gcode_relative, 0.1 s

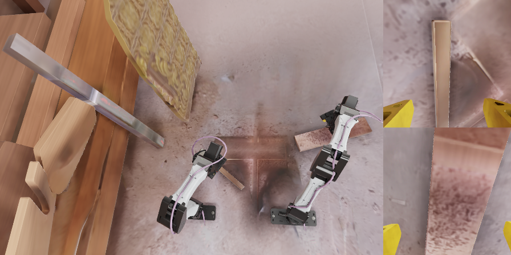R 409 -420 100, 13 -4 -99, -89 -45 -10, 93. L 215 124 100, 22 -13 -97, 76 -59 26, 63. Camera -120 0 1420, 37 18 -91, 7 -98 -17

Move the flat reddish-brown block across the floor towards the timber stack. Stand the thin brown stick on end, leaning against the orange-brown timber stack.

T1 G91 G1 X0.3 Y-1.6 Z-1.0 A0.0 B0.0 C-1.0 S94.0
T2 G91 G1 X-0.8 Y-2.1 Z-2.8 A-0.8 B0.5 C-0.4 S61.6
